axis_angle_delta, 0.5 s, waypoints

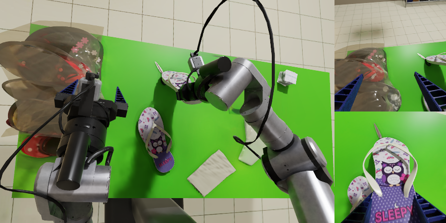R 452 -76 151, 18 5 -98, 21 -98 -1, 71. L 441 228 274, 81 -12 -57, -15 -99 -1, 103. Camera 298 196 883, 12 -25 -96, -3 -97 25

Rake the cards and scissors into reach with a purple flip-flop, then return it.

right position: -2.8 -0.7 -0.2; rotation: -0.31 -0.89 0.32 1.1; gripper: 3.0
